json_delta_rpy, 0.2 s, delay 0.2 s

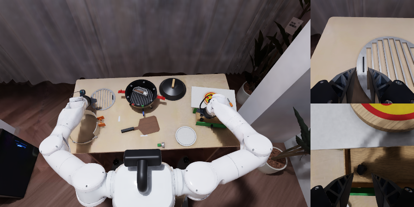R 447 -376 74, 21 8 -97, -18 -98 -12, 33. L 616 417 57, 63 4 -77, 7 -100 0, 20. Camera -100 -43 1224, 50 -1 -87, -3 -100 -1

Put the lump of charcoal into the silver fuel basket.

{"right": {"position": {"x": 2.0, "y": 1.8, "z": -14.5}, "grip": 0.40}}
